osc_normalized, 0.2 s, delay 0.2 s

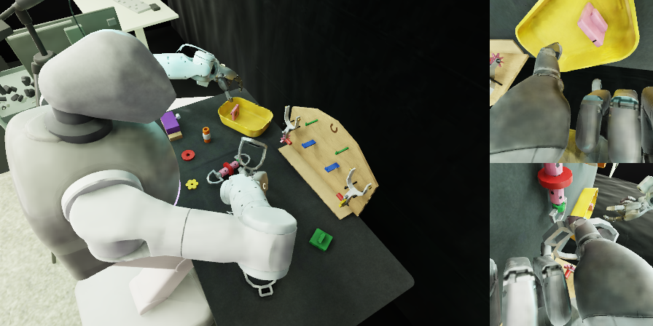R 420 -5 77, 2 82 -57, -75 39 53, 40, tips -52 -72 200, -50 -123 201, -27 -79 96, -7 -82 91, 12 -87 82. L 574 372 135, 10 -17 -98, 82 57 -1, 72, tips -60 54 197, -60 140 198, -26 79 97, -7 82 92, 11 86 82. Camera 86 -554 926, 32 54 -78, 86 -51 0

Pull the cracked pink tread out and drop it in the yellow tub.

[0.001, 0.084, 0.048, 0.229, 0.171, -0.192, 1.00, 0.000, 0.000, 0.000, 0.000, 0.000, 0.000, 0.000, 0.000, 0.000, 0.000, 0.000, 0.000, 0.000, 0.000, 0.000, 0.000, 0.000, 0.000, 0.000, 0.000, 0.000, -0.56, 0.000, 0.000, 0.000, 0.000, 0.000, 0.000, 0.000, 0.000, 0.000, 0.000, 0.000, 0.000, 0.000, 0.000, 0.000]
